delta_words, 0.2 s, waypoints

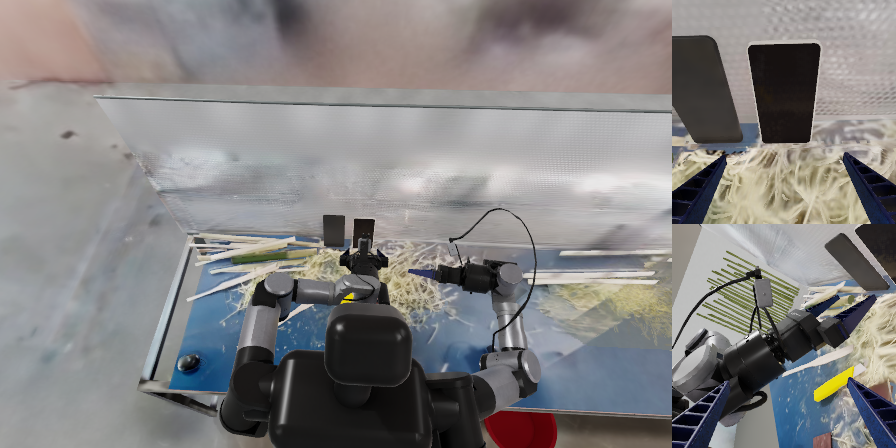R 234 1046 517, -96 8 26, 20 86 46, 102. L 90 1139 645, 4 48 88, 100 0 -5, 102. Camera 1261, -1 83 56, 100 1 0

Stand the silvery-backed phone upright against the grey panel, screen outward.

R right 1 ccw 1 open 1 L right 1 up 2 near 2 tipaway 1 open 1
